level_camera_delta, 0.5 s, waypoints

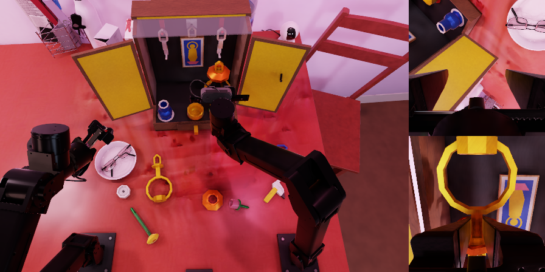R 56 642 498, -3 5 100, -100 1 -3, 14. L -256 621 274, 19 70 69, -67 60 -44, 81. Camera 861, 2 90 43, 100 -2 0

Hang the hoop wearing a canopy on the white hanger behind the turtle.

R503502520503513502486 L445516487514507540499
